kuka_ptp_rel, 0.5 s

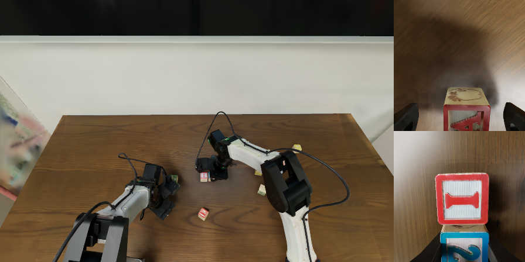R joints 28 126 92 -50 -13 -60, 371 -10 18, -1 25 -97, 100 -1 -1, 29. L joints -7 83 37 -33 9 34, 246 195 21, 18 -17 -97, -67 -75 0, 70. Camera -56 71 840, 64 -1 -77, -1 -100 1

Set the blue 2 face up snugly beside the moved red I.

R: PTP_REL {A1 -0.01, A2 0.28, A3 -0.03, A4 0.06, A5 0.01, A6 0.04}
R: GRIP(68.1)
L: PTP_REL {A1 0.05, A2 -0.10, A3 -0.29, A4 0.23, A5 -0.03, A6 0.02}
L: GRIP(29.8)
